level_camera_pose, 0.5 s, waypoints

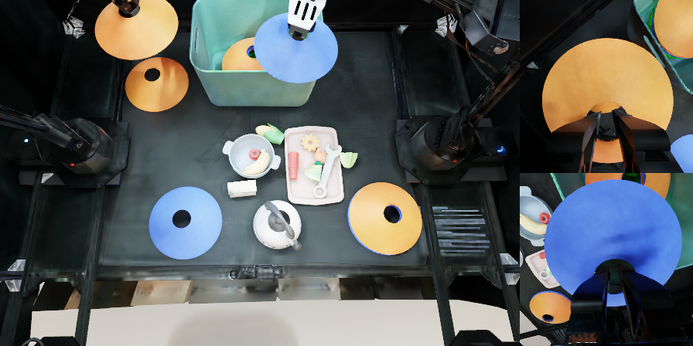R 88 545 485, -12 99 4, 30 0 95, 7. L -279 540 547, 6 99 10, 81 1 -58, 11. Camera 814, 1 95 31, 100 -1 0
R522636371488599504530500595007 L430635387506599510581501442011

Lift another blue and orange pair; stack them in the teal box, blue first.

R509639389488599506545500589045 L430635387506599510581501442045
